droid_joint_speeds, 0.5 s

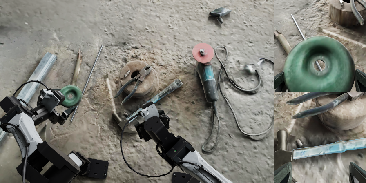R joints 53 67 33 -11 9 12, 218 10 99, 55 45 -70, 61 -79 -3, 73. L joints 55 81 47 -58 56 94, 235 322 122, 67 -49 -56, -60 -80 -3, 89. Camera 47 17 1049, 27 4 -96, 15 -99 0

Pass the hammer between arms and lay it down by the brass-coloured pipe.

[0.21, 0.30, 0.24, -0.22, 0.41, 0.58, 0.34, 0.26, 0.06, 0.03, 0.28, -0.01, -0.30, 0.15]
